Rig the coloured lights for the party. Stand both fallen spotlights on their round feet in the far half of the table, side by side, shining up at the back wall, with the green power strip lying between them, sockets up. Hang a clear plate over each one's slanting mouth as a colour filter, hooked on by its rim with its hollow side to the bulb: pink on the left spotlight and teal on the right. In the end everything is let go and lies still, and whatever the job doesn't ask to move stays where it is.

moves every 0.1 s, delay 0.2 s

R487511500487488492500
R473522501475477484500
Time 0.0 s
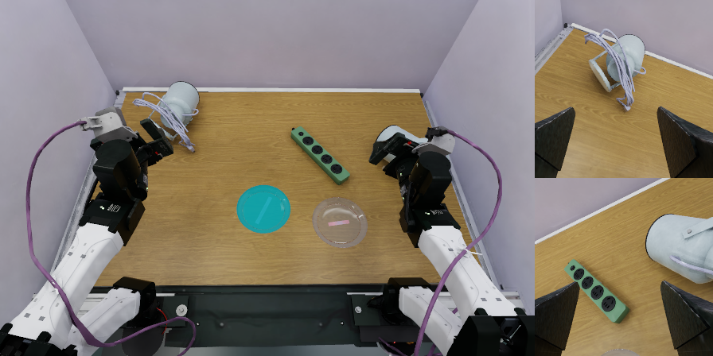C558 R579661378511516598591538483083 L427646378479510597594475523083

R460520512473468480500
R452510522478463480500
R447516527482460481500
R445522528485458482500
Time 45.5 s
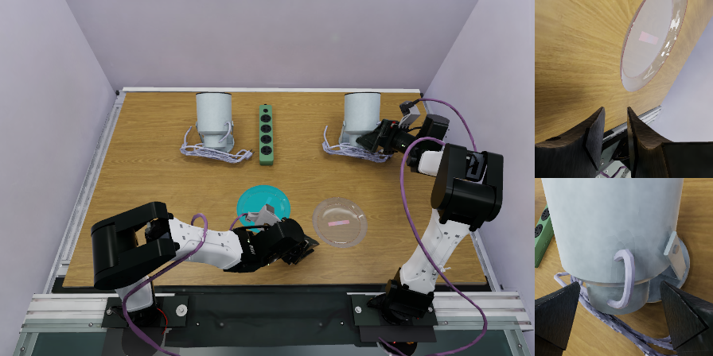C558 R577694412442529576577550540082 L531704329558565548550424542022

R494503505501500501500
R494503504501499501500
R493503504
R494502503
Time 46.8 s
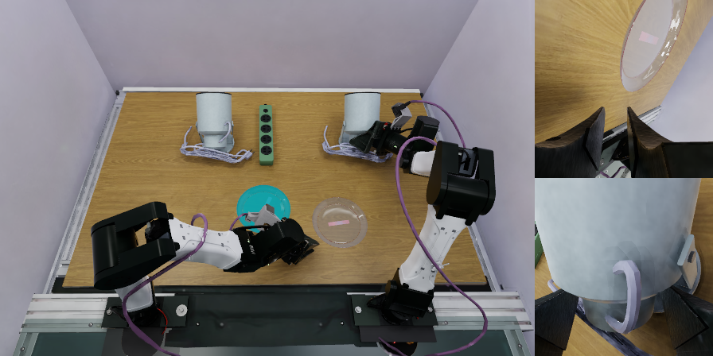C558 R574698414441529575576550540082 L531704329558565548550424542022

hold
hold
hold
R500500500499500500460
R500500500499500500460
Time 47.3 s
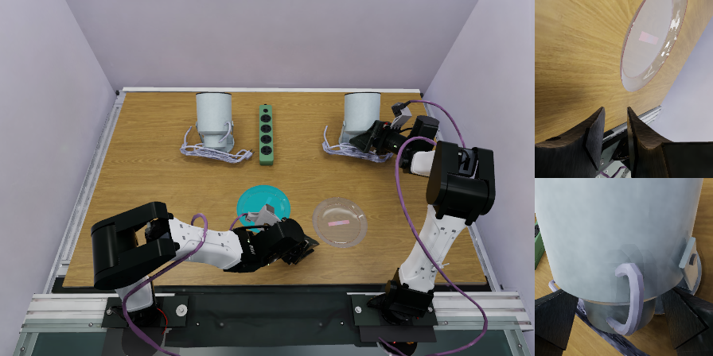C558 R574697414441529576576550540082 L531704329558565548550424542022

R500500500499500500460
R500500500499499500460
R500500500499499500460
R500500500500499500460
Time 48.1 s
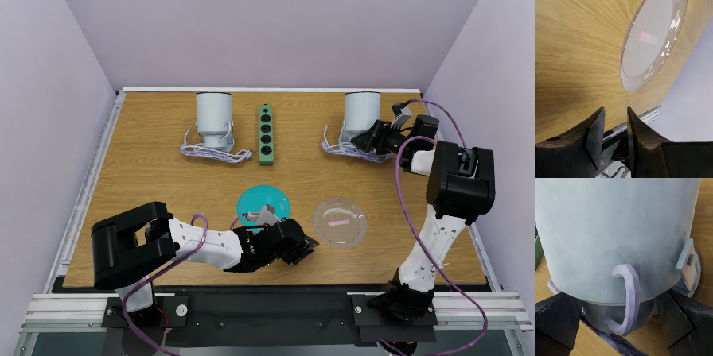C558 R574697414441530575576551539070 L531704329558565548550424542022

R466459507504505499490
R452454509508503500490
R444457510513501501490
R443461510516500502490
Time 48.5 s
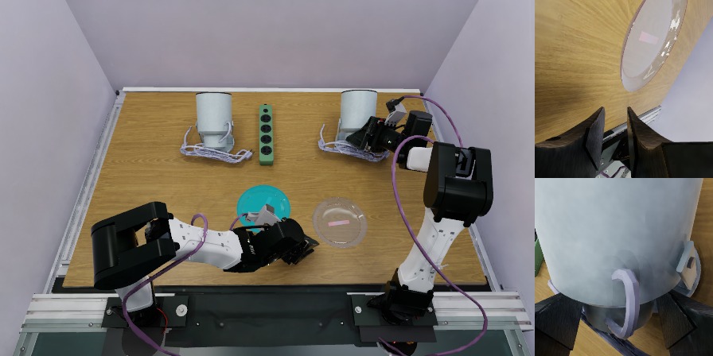C558 R568697415445536575579552533070 L531704329558565548550424542022

R457470509517500502490
R471477509517500503490
R486483509515500503490
R496489510514501502490
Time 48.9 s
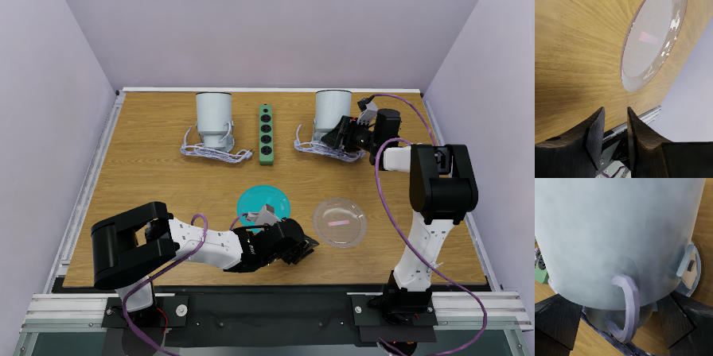C558 R549697415442536573578552536070 L531704329558565548550424542022

R501494508511502502490
R502501504508501501490
R502500502506501501490
R503500501505501501490
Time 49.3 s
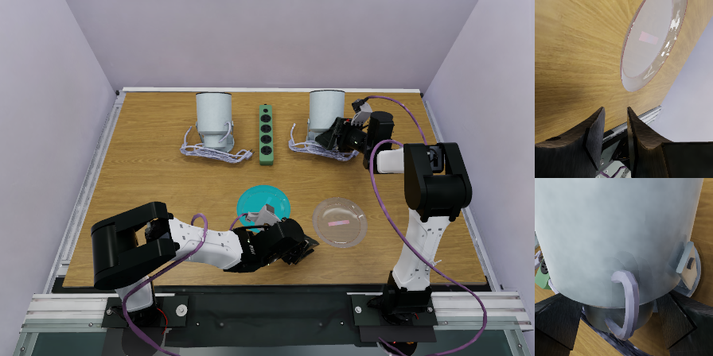C558 R546697417441531575577551539070 L531704329558565548550424542022

R502500499504501500490
R502500499504501500490
R502500498504501500490
R503500498503501500490
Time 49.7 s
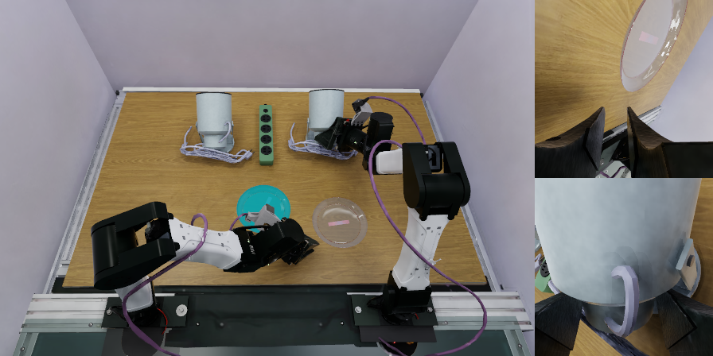C558 R546697417441530575576551540070 L531704329558565548550424542022

R503500499
R502500499
hold
hold
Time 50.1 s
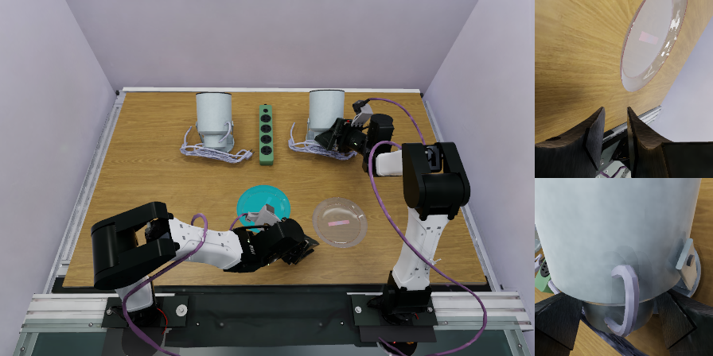C558 R546697417441528576576550541070 L531704329558565548550424542022

hold
hold
hold
hold
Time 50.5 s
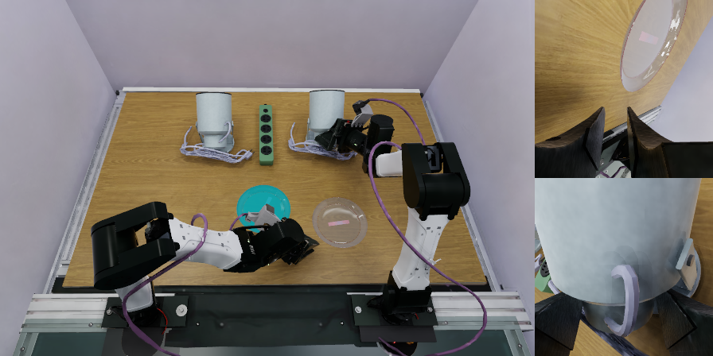C558 R546697417441527576576550541070 L531704329558565548550424542022

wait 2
R504498498500500500514 L505503504501500499500
R506496496500500500513 L510507509501501498500
R506496496500500500512 L512512511
R505494498 L513512513501501499500
R502493498 L514506512501501498500
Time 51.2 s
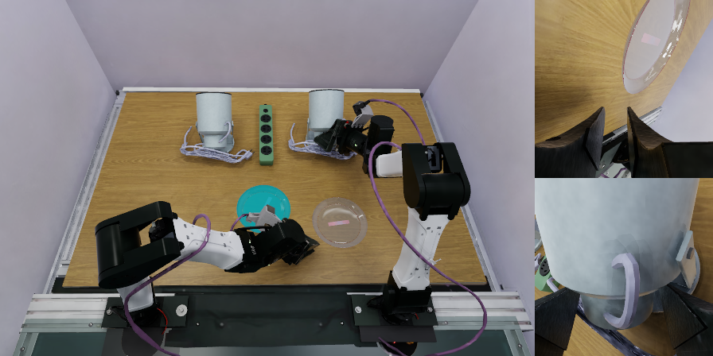C558 R547698416442528576577550540081 L531706330558566548550424542022

R501492498 L515500511501501498500
R500492498 L510500507
R500492498 L506500505
R504489493500498499500 L503500502
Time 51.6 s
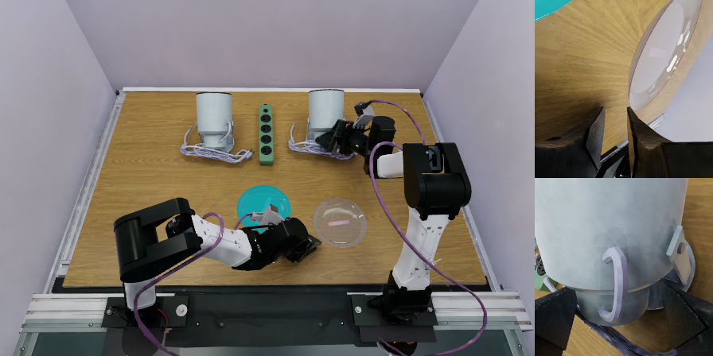C558 R548698416442528577577550540082 L534710333558565549550424542022

R509487488 L502500502
R513484485 L502500502
R514485483 L502500502
R515488479497497500500 L505500504
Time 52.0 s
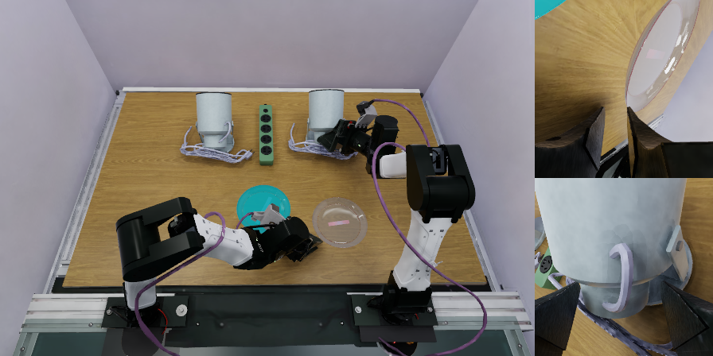C558 R549696415443528577577549540082 L534710333558565549550424542022

R516491474496497500500 L507501505
R519492472495498499500 L508501507
R521492472494500498500 L508501507
R521489478494503495500 L508500508
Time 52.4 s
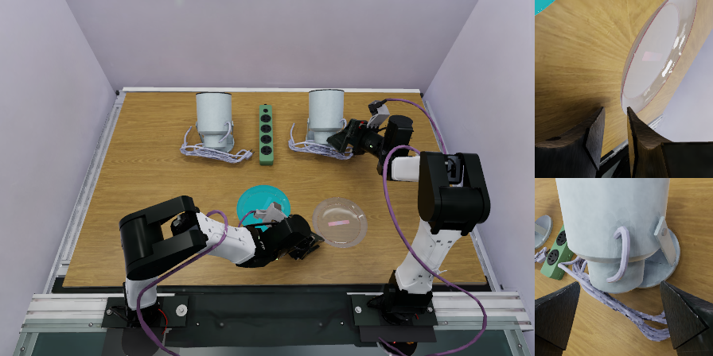C558 R556690410443528578578548540082 L536710335559565549550424541022

R520487483493505493500 L508500508
R517483488492507489500 L505500505
R517481493491510487500 L502501502
R516474496490513483500
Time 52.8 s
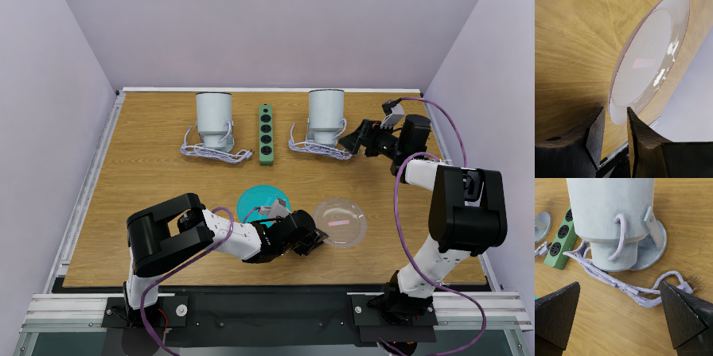C558 R562684403448532579582545536082 L539710337559564549549423541022

R515465498490515481500
R503447498495513482500
R492433498500510484500
R492453497500507489500
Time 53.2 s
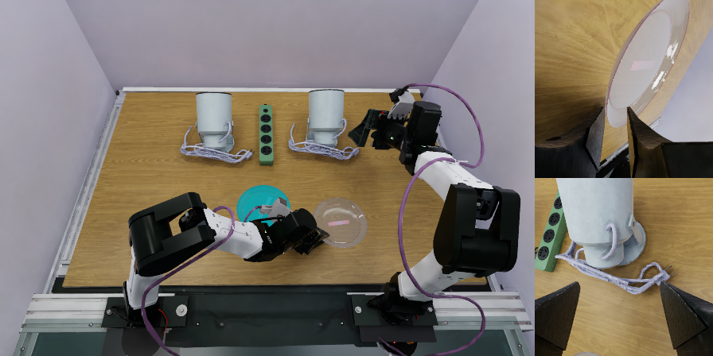C558 R568673402463542583591534524082 L540710338559565549550424541022

R497477498498505494500
R502503498495504497500
R503513500493504498500
R501509502496502498500
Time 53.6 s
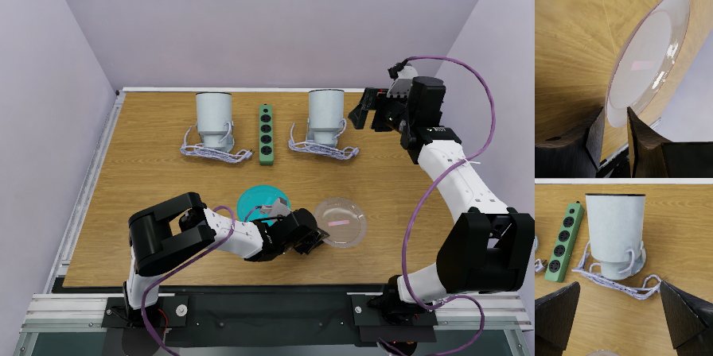C558 R564656402470541586595524521082 L540710338558565549550424541022

R500507503497502499500
R499504504
R498503504
R498500504
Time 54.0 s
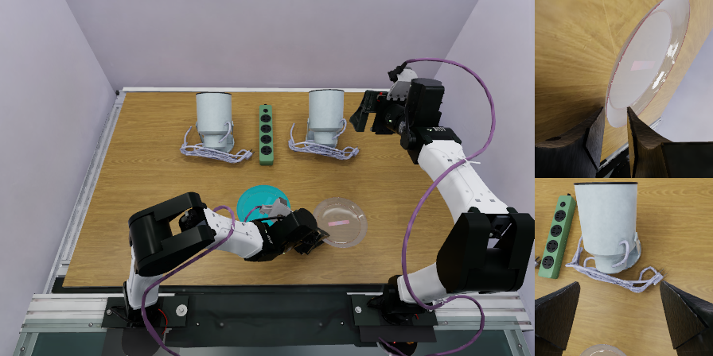C558 R566658401473545585596523518082 L540710338558565549550424541022

R498497503
R497496501
R498497501
hold
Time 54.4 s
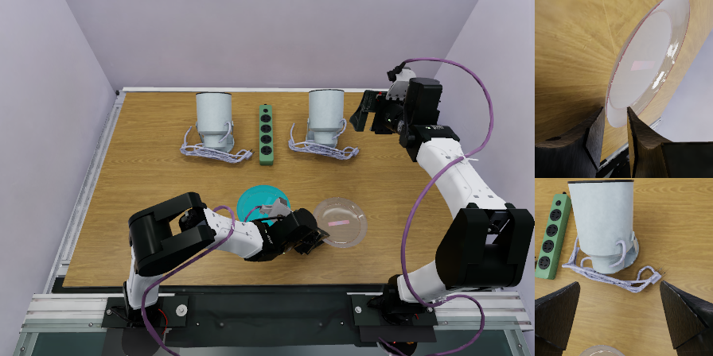C558 R566659402474546585596523516082 L540710338558565549550424541022

hold
hold
L499500499500500500478
L499500499500500500478
L500499500501500499486
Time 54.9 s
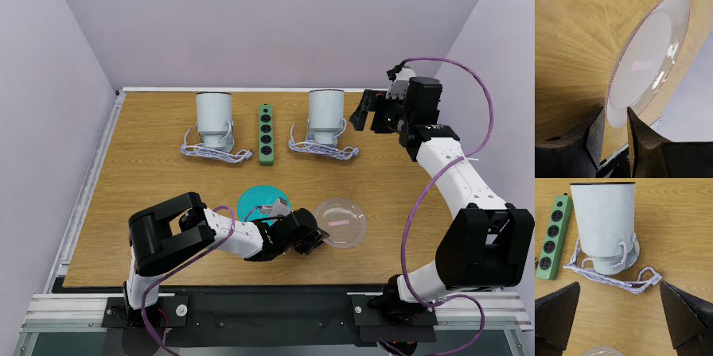C558 R566659402474546585596523517082 L540710338558565548550424542017

L501498500
L501498501
L501498500
L495492499504505504496
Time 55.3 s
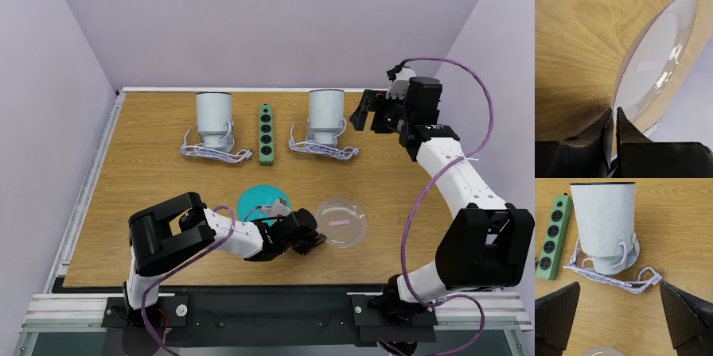C558 R566659402474546585596523517082 L539711337558566548551425542004

L488486497508511510496
L478468504516519513496
L468452512522525514496
L460435527528527510496
L455428537532527507496
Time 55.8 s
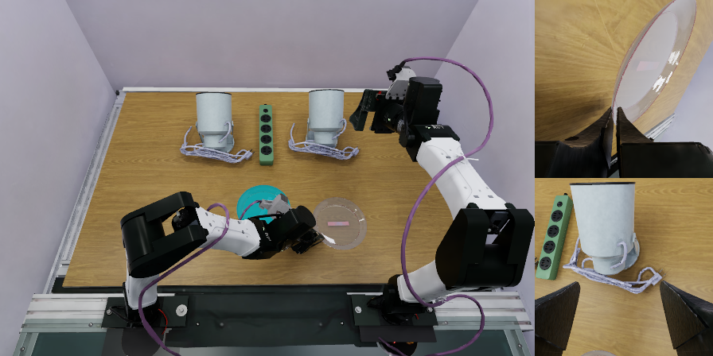C558 R566659402474546585596523517082 L536707338558567547560426530004

L449434540535525507496
L447441539536524508496
L445446537538521509496
L445446537540520509496
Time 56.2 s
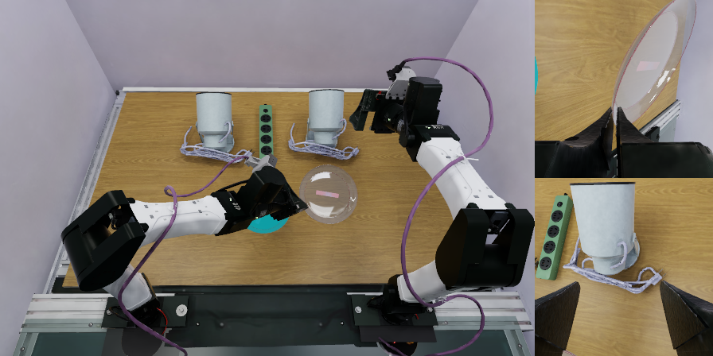C558 R566659402474546585596523517082 L523684353565553554565425496004

L444445536543518509496
L444442536545516510496
L444440535548514511496
L445438533550513512496
